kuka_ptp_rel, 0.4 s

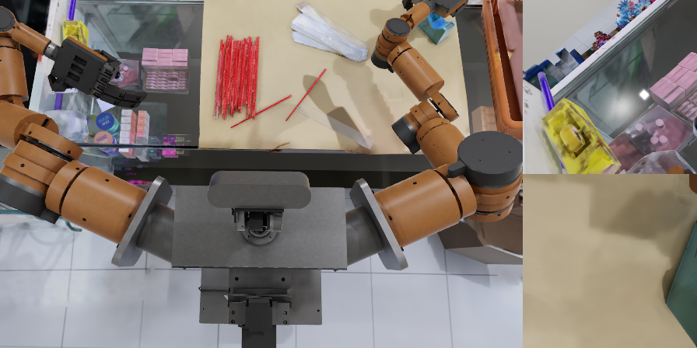R joints 149 -83 62 26 -47 -74 -99, 708 -570 45, -10 2 -100, -14 99 4, 106, tips -93 -61 159, -146 -174 149, -119 -193 147, -37 -91 43, -19 -109 35. L joints -91 -31 -116 64 -122 -125 -36, 439 511 90, 57 1 -82, 2 -100 0, 151, tips -94 46 167, -183 207 115, -159 231 111, -37 90 43, -19 109 35. Camera -146 -6 1270, 22 1 -98, 1 -100 0

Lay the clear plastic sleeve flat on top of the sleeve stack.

R: PTP_REL {A1 0.37, A2 0.44, A3 0.48, A4 2.82, A5 0.48, A6 -1.48, A7 -2.62}
R: GRIP(105.3)
